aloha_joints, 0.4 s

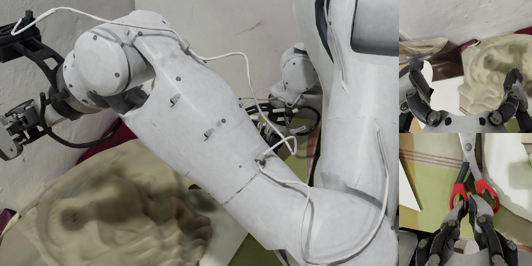R joints -118 -81 71 -132 -95 6 80, 196 -147 26, 26 9 -96, 27 -96 -1, 6. L joints 81 -50 -110 -124 36 -4 -75, 456 350 327, 77 -21 -61, -26 -96 -1, 120. Camera 29 880 670, 27 -83 -49, -95 -31 0
[1.420, -0.880, -1.918, -2.168, 0.634, -0.071, -1.309, 1.00, -2.057, -1.406, 1.244, -2.311, -1.661, 0.096, 1.399, 0.05]

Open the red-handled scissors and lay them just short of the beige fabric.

[1.420, -0.880, -1.918, -2.168, 0.634, -0.071, -1.309, 1.00, -2.025, -1.414, 1.270, -2.279, -1.650, 0.057, 1.403, 0.00]
